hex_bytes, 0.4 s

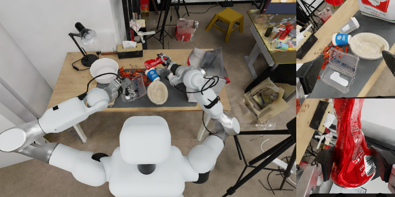R 53 764 805, -50 27 82, -37 -93 8, 53. L -105 831 666, 43 56 71, 67 34 -66, 84. Camera 1192, -2 83 56, 100 2 0

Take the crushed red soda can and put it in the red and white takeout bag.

79A8297CD87E779886DFC8218187688008008002AF
